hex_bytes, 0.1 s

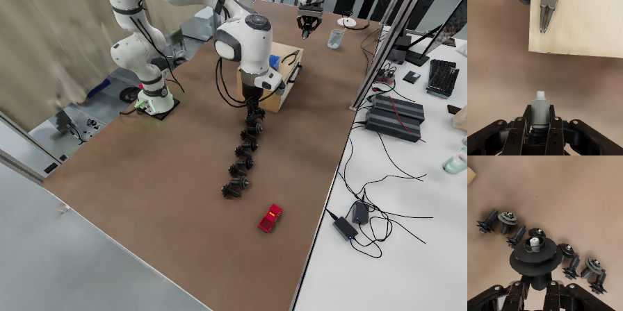R 59 603 610, 1 100 2, 26 2 -97, 26. L 405 610 1279, 1 100 5, -93 0 37, 26. Camera 858, -2 82 57, 100 2 0

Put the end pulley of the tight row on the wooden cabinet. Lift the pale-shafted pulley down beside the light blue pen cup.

8DD6E67A47FC80772EFFE7857788617FE7FD6C2FFF
